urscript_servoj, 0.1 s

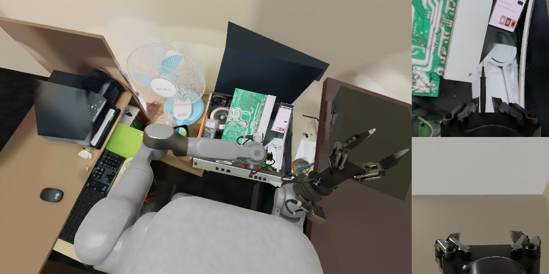R joints -76 81 37 139 8 27 23, 333 -345 620, 43 -33 84, -18 -94 -28, 88. L joints 0 -88 63 -80 -136 -1 -56, 451 -239 16, 30 -38 -87, 3 -91 41, 22. Camera 100 -7 1028, 36 8 -93, 23 -97 0
servoj([-1.3206, 1.4133, 0.6540, 2.4198, 0.1347, 0.4761, 0.4093]) # right
rq_move(0) # right
servoj([0.0017, -1.5287, 1.0921, -1.3950, -2.3738, -0.0231, -0.9784]) # left
rq_move(190) # left

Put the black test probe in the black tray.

servoj([0.0060, -1.5389, 1.0958, -1.3771, -2.3696, -0.0184, -0.9695]) # left
rq_move(191) # left
